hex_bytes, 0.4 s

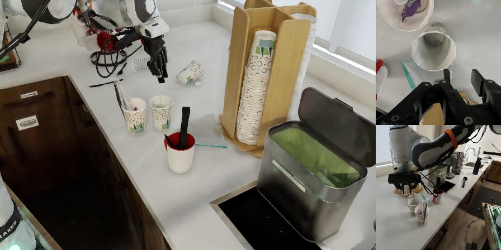R -80 558 1014, 22 97 -5, 23 0 97, 33. Camera 749, 1 61 80, 100 -1 0

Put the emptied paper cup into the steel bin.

80080080080080080099B
